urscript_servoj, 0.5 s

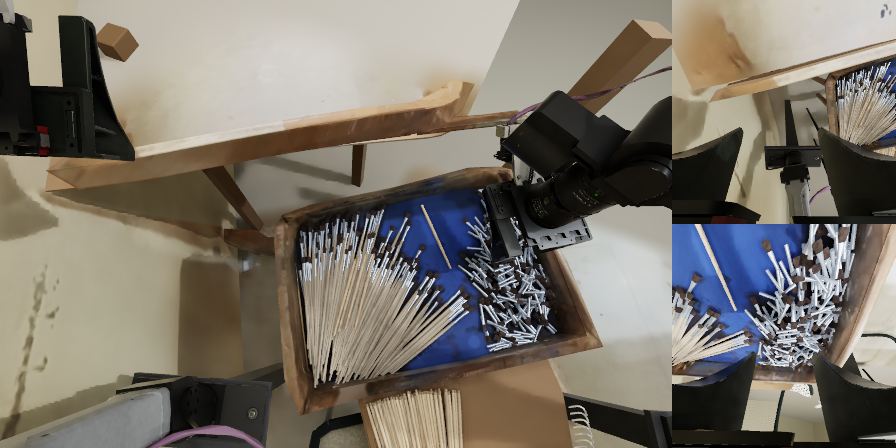R joints 49 124 110 -70 0 34, 260 -76 96, 6 7 -100, 26 -97 -5, 66. L joints 12 85 111 -88 6 11, 274 444 319, 48 -1 -88, -1 -100 0, 87. Camera 111 176 577, 34 5 -94, 6 -100 -3
servoj([0.8489, 2.1712, 1.9171, -1.2253, 0.0045, 0.5914]) # right
rq_move(63) # right
servoj([0.2044, 1.4892, 1.9356, -1.5289, 0.1082, 0.1870]) # left
rq_move(0) # left

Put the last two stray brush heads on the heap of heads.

servoj([0.8501, 2.1676, 1.9987, -1.3099, 0.0057, 0.5925]) # right
rq_move(0) # right
